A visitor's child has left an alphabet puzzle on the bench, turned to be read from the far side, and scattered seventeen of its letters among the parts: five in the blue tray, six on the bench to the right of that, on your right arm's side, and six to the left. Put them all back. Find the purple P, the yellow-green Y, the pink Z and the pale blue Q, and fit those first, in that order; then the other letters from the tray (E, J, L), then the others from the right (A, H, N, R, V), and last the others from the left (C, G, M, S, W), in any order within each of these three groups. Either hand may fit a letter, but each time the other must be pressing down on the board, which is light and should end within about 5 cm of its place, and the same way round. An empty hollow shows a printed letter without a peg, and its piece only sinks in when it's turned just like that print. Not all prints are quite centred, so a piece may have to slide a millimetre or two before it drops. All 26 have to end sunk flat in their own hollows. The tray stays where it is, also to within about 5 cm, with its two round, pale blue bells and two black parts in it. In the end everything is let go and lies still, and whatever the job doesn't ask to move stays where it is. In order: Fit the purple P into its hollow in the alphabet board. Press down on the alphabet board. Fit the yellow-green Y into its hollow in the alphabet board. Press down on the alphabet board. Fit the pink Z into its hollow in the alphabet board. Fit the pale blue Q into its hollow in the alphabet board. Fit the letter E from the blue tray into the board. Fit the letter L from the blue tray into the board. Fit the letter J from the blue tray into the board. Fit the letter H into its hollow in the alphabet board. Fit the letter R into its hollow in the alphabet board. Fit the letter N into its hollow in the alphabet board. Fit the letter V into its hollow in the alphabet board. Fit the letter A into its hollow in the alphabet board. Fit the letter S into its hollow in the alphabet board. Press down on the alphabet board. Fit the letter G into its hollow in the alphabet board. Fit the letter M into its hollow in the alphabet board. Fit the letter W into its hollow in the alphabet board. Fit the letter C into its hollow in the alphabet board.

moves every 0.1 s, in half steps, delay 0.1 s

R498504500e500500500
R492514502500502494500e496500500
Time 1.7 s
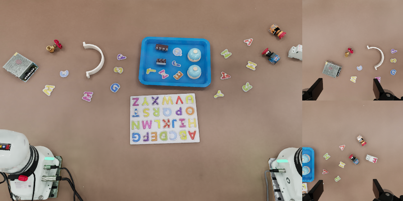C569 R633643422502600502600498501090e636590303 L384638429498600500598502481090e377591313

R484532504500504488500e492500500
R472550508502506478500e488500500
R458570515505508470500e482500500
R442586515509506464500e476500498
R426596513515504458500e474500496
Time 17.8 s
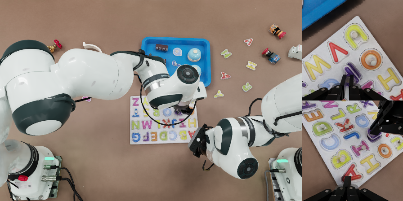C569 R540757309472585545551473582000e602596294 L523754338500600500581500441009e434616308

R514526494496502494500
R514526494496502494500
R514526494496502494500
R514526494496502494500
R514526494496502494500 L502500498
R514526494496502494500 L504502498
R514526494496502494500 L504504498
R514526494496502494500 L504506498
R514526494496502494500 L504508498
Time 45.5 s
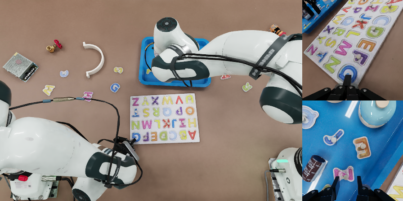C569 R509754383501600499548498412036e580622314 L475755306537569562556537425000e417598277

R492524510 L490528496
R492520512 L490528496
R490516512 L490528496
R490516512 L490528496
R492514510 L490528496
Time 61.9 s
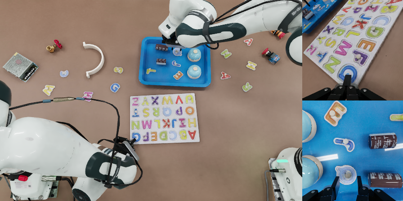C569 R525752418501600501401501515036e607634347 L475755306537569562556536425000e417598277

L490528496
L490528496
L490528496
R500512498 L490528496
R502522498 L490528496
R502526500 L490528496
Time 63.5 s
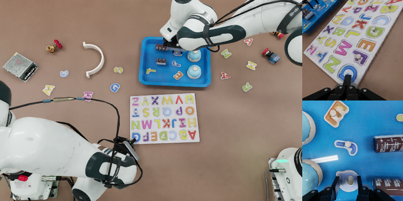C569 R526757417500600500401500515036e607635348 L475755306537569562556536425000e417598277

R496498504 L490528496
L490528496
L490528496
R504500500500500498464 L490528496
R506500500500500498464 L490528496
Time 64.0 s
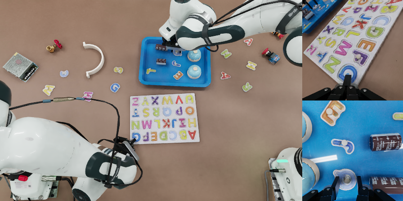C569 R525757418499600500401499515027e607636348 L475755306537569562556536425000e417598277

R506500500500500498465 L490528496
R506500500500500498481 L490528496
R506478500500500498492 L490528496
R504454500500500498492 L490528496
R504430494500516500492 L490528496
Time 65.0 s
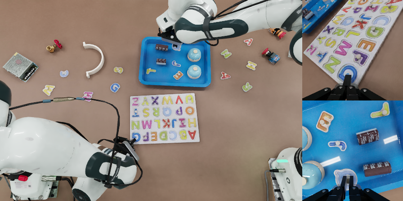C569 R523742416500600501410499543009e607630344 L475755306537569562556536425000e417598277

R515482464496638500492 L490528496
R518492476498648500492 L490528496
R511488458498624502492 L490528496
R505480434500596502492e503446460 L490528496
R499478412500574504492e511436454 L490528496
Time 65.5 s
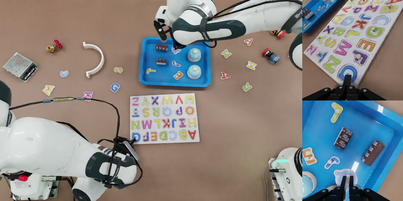C569 R523742411502600500470500595009e604624339 L475755306537569562556536425000e417598277

R500478400500566504492 L490528496
R502482394500562504492 L490528496
R504484394500560504492 L490528496
R504486396500560504492 L490528496
R506486398500560504492 L490528496
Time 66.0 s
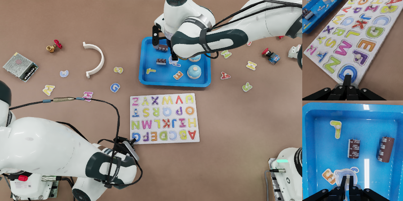C569 R520741395502600500508500600009e603617333 L475755306537569562556536425000e417598277

R508486400500560504492 L490528496
R508486402500560504492 L490528496
R508486404500560504492 L490528496
R508486404502560504492 L490528496
R508486404502560504492 L490528496
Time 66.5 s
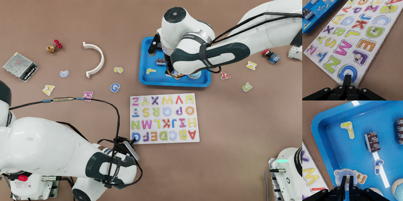C569 R517741378502600499543500590009e602611325 L475755306537569562556536425000e417598277

R508486404502562504492 L490528496
R508484406502562504492 L490528496
R508484408502562504492 L490528496
R508484408500560506492 L490528496
R508486408500560506492 L490528496
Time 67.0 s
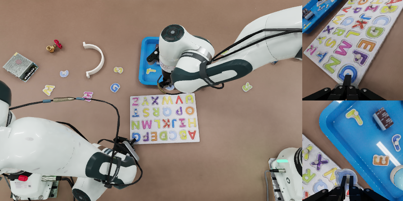C569 R514741360502600500575499566009e601606317 L475755306537569562556536425000e417598277

R510488408500562506492 L490528496
R510490410502562504492 L490528496
R511500412502562504492 L490528496
R509508414502562504492 L490528496
R511524432500558506492 L490528496
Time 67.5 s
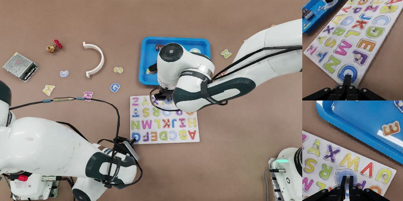C569 R513742345502600500592498539009e600604311 L475755306537569562556536425000e417598277

R513534452500552506492 L490528496
R515536470500546506492 L490528496
R514536486500542506492 L490528496
R510536492498540504492 L490528496
R508532494498534504492 L490528496
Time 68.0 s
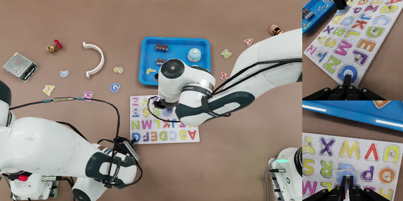C569 R514748339502600501599498512009e597604309 L475755306537569562556536425000e417598277

R506528496498530504492 L490528496
R502522496498524506492 L490528496
R502518496498524506492 L490528496
R502518496498524506492 L490528496
R502520496498524504492 L490528496
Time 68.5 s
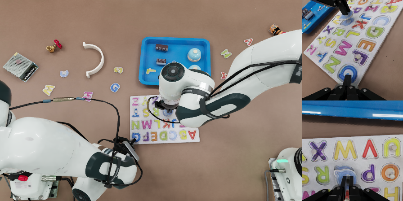C569 R514753339502600501600498499009e595606309 L475755306537569562556536425000e417598277

R504516496498520504492 L490528496
R502510496498514504492 L490528496
R500504498500510506492 L490528496
R500502498500508506492 L490528496
R500500498500508506492e506496502 L490528496
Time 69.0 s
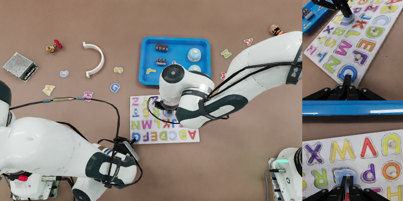C569 R514754338502600501600498494009e594607310 L475755306537569562556536425000e417598277

R502500498498506504492e506496502 L490528496
R506502496498506504492 L490528496
R506500496 L490528496
R506500498 L490528496
R506498500 L490528496
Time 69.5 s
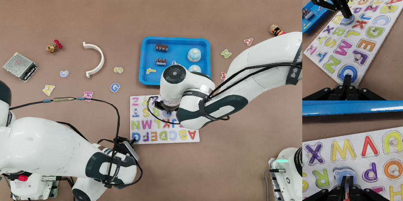C569 R514755338500600500600500491009e594607310 L475755306537569562556536425000e417598277

R504496502 L490528496
R502494500 L490528496
R500494498 L490528496
R500494496 L490528496
R500494496 L490528496
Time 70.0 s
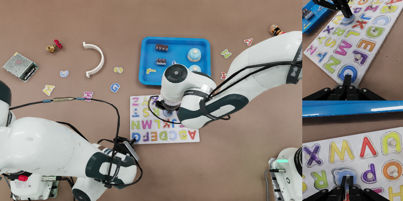C569 R514755338500600500600500490009e594607310 L475755306537569562556536425000e417598277

R500494498 L490528496
R502494500 L490528496
R504496500 L490528496
R504498500 L490528496
L490528496
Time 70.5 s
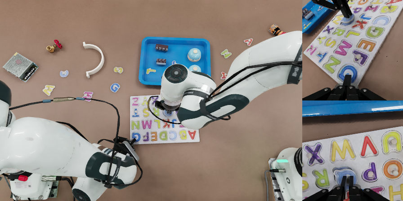C569 R514754338499600500600501490009e594606310 L475755306537569562556536425000e417598277

L490528496
L490528496
L490528496
R498504502 L490528496
R496506502 L490528496
R494508502 L490528496
R494512504 L490528496
R492514504 L490528496
R492516504 L490528496
R490518504 L490528496
R490520506 L490528496
R488520506 L490528496
R488522506 L490528496
R486522506 L490528496
R484522508 L490528496
R482520508 L490528496
R482520510 L490528496
R482522510 L490528496
R482524510 L490528496
R482522510 L490528496
R482522510 L490528496
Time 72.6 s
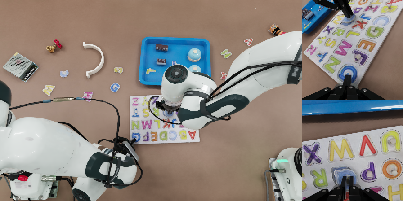C569 R515755338500600500600500490009e594607310 L475755306537569562556536425000e417598277

R482520510 L490528496
R482520510 L490528496
R482518510 L490528496
R486516508 L490528496
R492514504 L490528496
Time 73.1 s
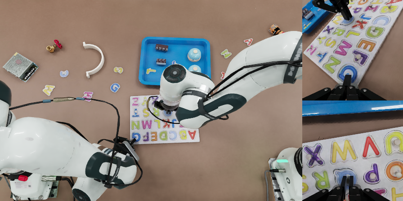C569 R512757339499600499599500490009e593608311 L475755306537569562556536425000e417598277

R498510502 L490528496
R498506500 L490528496
R498506500 L490528496
R498506500 L490528496
R498506500 L490528496
R498506500 L490528496
R498506500 L490528496
R498506500 L490528496
R498506500 L490528496
R498506500 L490528496
R498506500 L490528496
R500500500 L490528496
R500494500 L490528496
R500492500502498498527 L490528496
R500490500502498498527 L490528496
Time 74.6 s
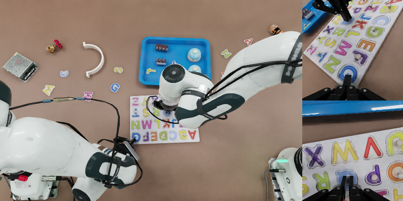C569 R512757339500600499599500490009e592608311 L475755306537569562556536425000e418598277

R500480500502498498527 L490528496
R502470500502498498515 L490528496
R506450500 L490528496
R508432498 L490528496
R514414504500500498500 L490528496
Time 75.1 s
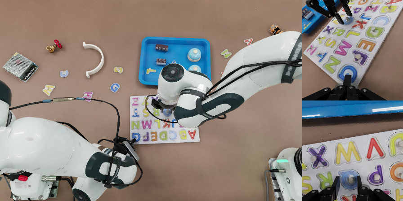C569 R511755340499600500599501490035e593608310 L475755306537569562556536425000e418598277

R518402508500504498500 L490528496
R528408528500508498500 L490528496
R537420547498510498500 L490528496
R545440565498514498500 L490528496
R547456575496514498500 L490528496
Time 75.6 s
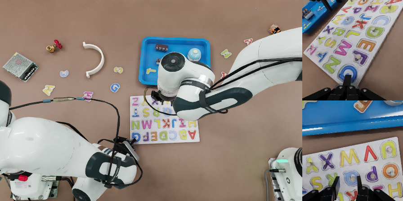C569 R512743347500600502599501484035e598604309 L475755306537569562556536425000e418598277

R545468579496514498500 L490528496
R543474577496512498500 L490528496
R539478575496512500500 L490528496
R535482575496512500500 L490528496
R533486575496512500500 L490528496
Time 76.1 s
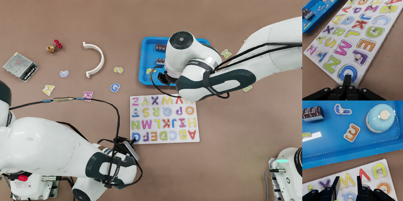C569 R519740364500600502596501473035e601603312 L475755306537569562556536425000e418598277

R531492577494512500500 L490528496
R529498578494512500500 L490528496
R527504578494512500500 L490528496
R519504552494508500500 L490528496
R515518538494506500500 L490528496
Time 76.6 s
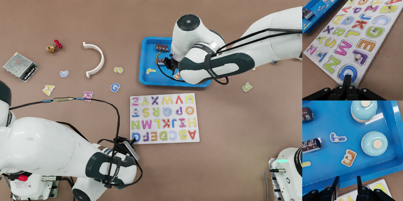C569 R525741380500600503593501464035e601606317 L475755306537569562556536425000e418598277

R510526526494504500500 L490528496
R508530522494504500500 L490528496
R504520516 L490528496
R502518512 L490528496
R500514506 L490528496
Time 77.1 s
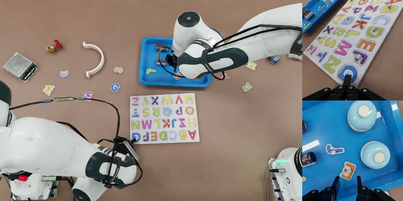C569 R527747384502600501592499461035e599610321 L475755306537569562556536425000e418598277

R498514502498502504500 L490528496
R498514502 L490528496
R498510502 L490528496
R498508502 L490528496
R498508500 L490528496
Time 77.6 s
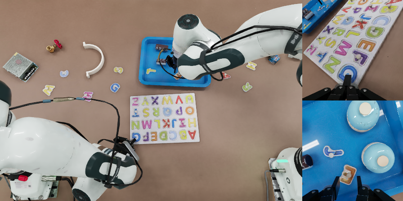C569 R527751384501600501592499461035e598612323 L475755306537569562556536425000e418598277

R498508500 L490528496
R498504500 L490528496
L490528496
R498494502 L490528496
R498492502 L490528496
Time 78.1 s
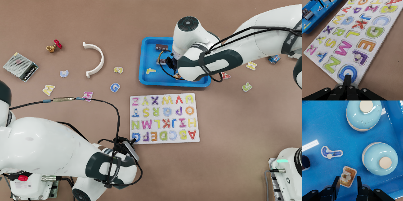C569 R527753384501600501592499460035e597613324 L475755306537569562556536425000e418598277

R498492500 L490528496
R500492500 L490528496
R502494498 L490528496
R504494498 L490528496
R504494498 L490528496
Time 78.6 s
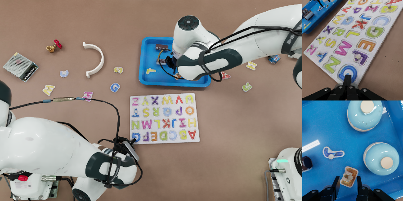C569 R526753385500600500591500459035e597613324 L475755306537569562556536425000e418598277

R504494496 L490528496
R502494496 L490528496
R502494494 L490528496
R502496494 L490528496
R504498494 L490528496
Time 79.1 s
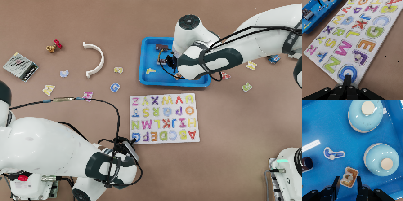C569 R526752385500600501592501460035e598613324 L475755306537569562556536425000e418598277

R504500494 L490528496
R506500494 L490528496
R504500496 L490528496
L490528496
L490528496
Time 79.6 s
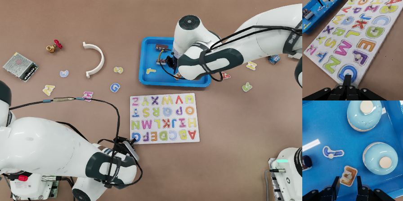C569 R527752384500600500592500460035e598612324 L475755306537569562556536425000e418598277

L490528496
L490528496
R500506498 L490528496
R500512496 L490528496
R500518498 L490528496
R500522500 L490528496
R496524502 L490528496
R494526504 L490528496
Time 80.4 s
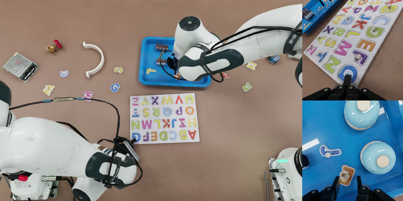C569 R528753383500600500592499460035e598612324 L475755306537569562556536425000e418598277

R492526506 L490528496
R492524508 L490528496
R492522508 L490528496
R492520510 L490528496
R492518510 L490528496
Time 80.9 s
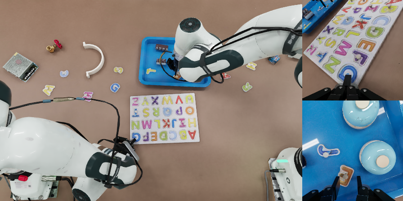C569 R528754383500600500592500460035e598613324 L475755306537569562556536425000e418598277

R492516508 L490528496
R494512508 L490528496
R494506510 L490528496
R494502510 L490528496
R496498508 L490528496
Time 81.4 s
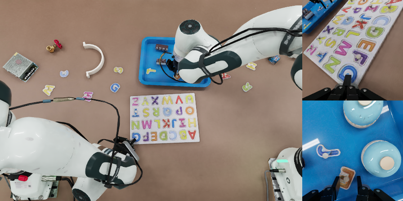C569 R527757383499600500592501460035e597614325 L475755306537569562556536425000e418598277

R500498504 L490528496
L490528496
R504498498500500498465 L490528496
R504498496500500498465 L490528496
R504498496500500498466 L490528496
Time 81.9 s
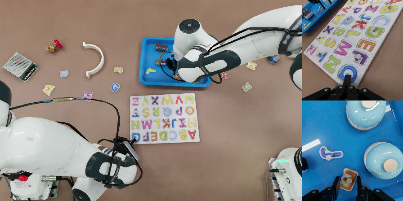C569 R526757384499600500592501460018e597615325 L475755306537569562556536425000e418598277

R504498496500500498482 L490528496
R502474496500500498492 L490528496
R502452496500500498492 L490528496
R500424490500496498492 L490528496
R500402484500492498492 L490528496
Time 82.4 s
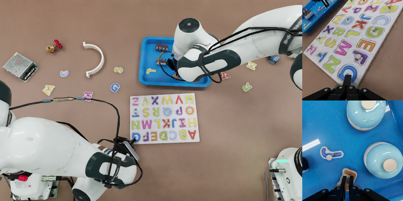C569 R526754385500600500592500460009e597613324 L475755306537569562556536425000e418598277

R491402462500482498492 L490528496
R487410442500474500492 L490528496
R483436420500470500492 L490528496
R482460406500468498492 L490528496
R484478400500466498492 L490528496
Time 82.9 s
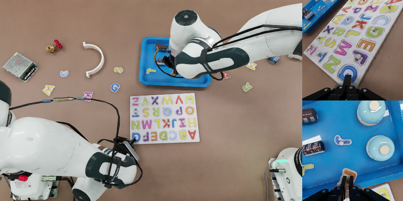C569 R520740375499600500596500473009e600607318 L475755306537569562556536425000e418598277

R486488400500466498492 L490528496
R486490404502466498492 L490528496
R486490408502466500492 L490528496
R484488410504466500492 L490528496
R483486412504466502492 L490528496
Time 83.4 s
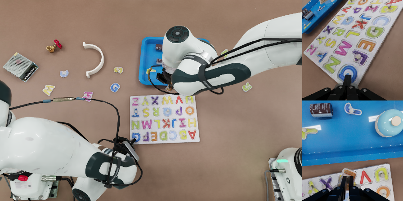C569 R515741359501600498600499490009e599605313 L475755306537569562556536425000e418598277

R481486414504466502492 L490528496
R481488414504466502492 L490528496
R479488414506466502492 L490528496
R479488414506466504492 L490528496
R479488414504466504492 L490528496
